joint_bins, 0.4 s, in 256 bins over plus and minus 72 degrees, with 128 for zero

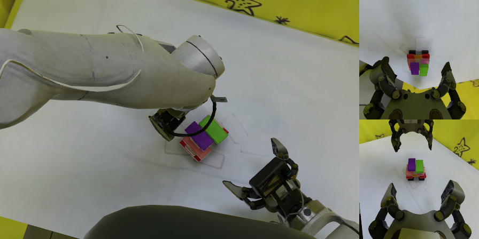R joints -108 -57 78 -117 -72 -28 12, 327 -87 125, 57 75 -35, 80 -60 1, 119. L joints -21 -85 46 -83 -151 40 26, 403 52 106, 0 0 -100, 82 -57 0, 120. Camera 188 18 1022, 21 4 -98, 21 -98 0

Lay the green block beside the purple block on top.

done
